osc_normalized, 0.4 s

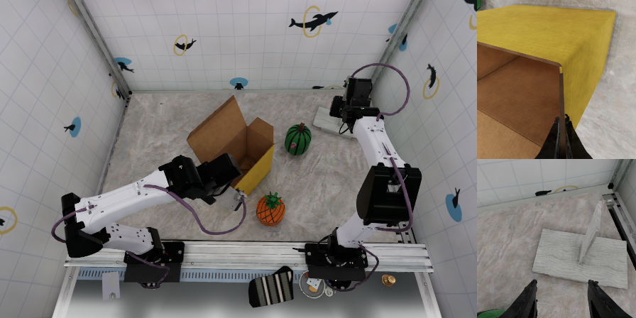R 473 -348 223, 75 -14 -65, -21 -98 -2, 38. L 172 74 226, 47 -14 -87, -70 55 -47, 2. Camera -165 -14 946, 50 4 -87, 2 -100 -3

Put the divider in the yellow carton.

[0.070, -0.085, -0.025, 0.000, 0.020, -0.088, 0.15, 0.000, 0.000, 0.000, 0.000, 0.000, 0.000, 1.00]
